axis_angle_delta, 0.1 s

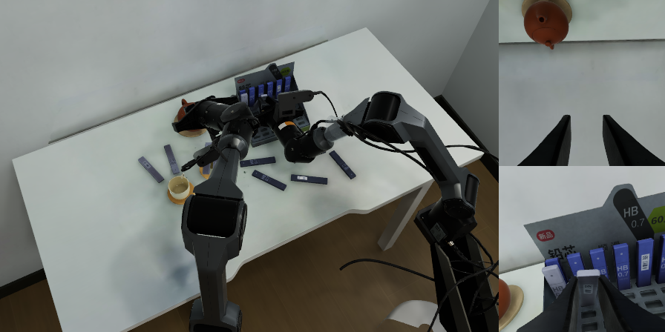R 503 -71 104, 97 -7 -22, -11 -97 -20, 17. L 454 150 240, 80 17 -58, -15 99 9, 26. Camera -250 365 1123, 48 -25 -84, -46 -89 0

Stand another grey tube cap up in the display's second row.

right position: -0.2 -0.4 -1.0; rotation: -0.47 0.88 -0.03 4.3; gripper: 0.2
left position: 0.0 0.0 0.0; gripper: 2.5
